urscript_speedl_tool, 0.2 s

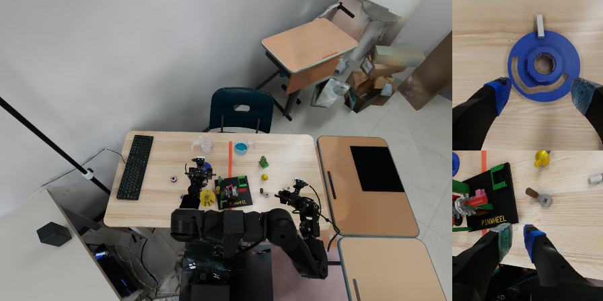R 279 1058 379, -32 75 58, 91 41 -3, 10. L -115 1226 577, 2 76 65, 100 1 -4, 57. Camera 1268, 2 87 50, 100 -2 0

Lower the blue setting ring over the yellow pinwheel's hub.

speedl(in_tool([0.000, 0.000, 0.000, 0.00, 0.00, 0.00]), a=5) # right
rq_move(228) # right
speedl(in_tool([0.002, 0.003, 0.026, 0.00, 0.00, 0.00]), a=5) # left
rq_move(95) # left
